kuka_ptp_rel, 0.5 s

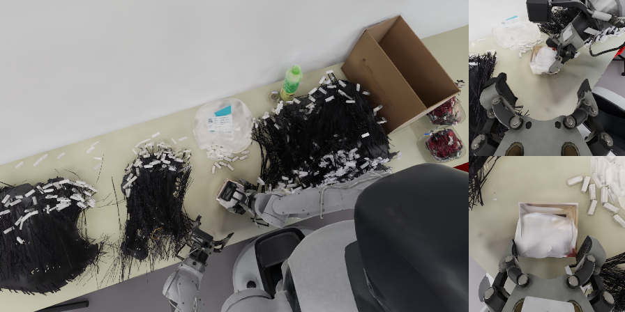R joints -45 -84 2 -85 -49 38 42, 325 171 32, 45 45 -77, 71 -71 0, 119. L joints 128 -62 -103 -99 92 -43 33, 242 268 94, 69 -68 -26, -70 -71 0, 121. Camera 186 221 1156, 25 -8 -96, -31 -95 0

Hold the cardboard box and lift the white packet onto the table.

R: PTP_REL {A1 5.06, A2 -2.73, A3 0.55, A4 -0.39, A5 2.02, A6 0.87, A7 11.37}
R: GRIP(120.6)
L: PTP_REL {A1 -0.58, A2 1.65, A3 2.21, A4 0.76, A5 -1.42, A6 2.30, A7 -0.08}
